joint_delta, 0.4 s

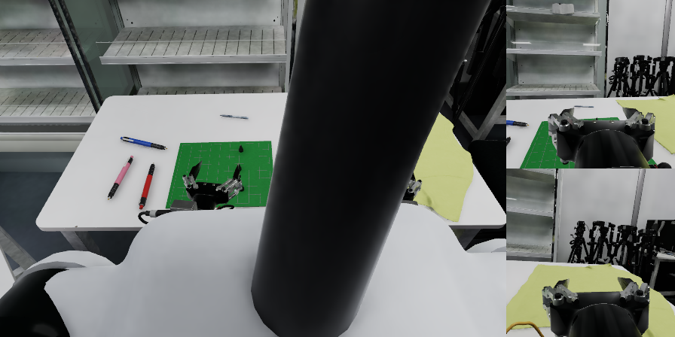R joints -98 85 28 136 -3 -19 17, 424 -268 142, 97 -22 -12, -20 -97 13, 88. L joints 88 -73 -13 -132 -11 15 -14, 456 113 136, 98 -19 -9, -18 -98 3, 88. Camera -102 29 688, 70 1 -71, -2 -100 -3

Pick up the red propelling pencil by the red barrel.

L557549433536418334587494
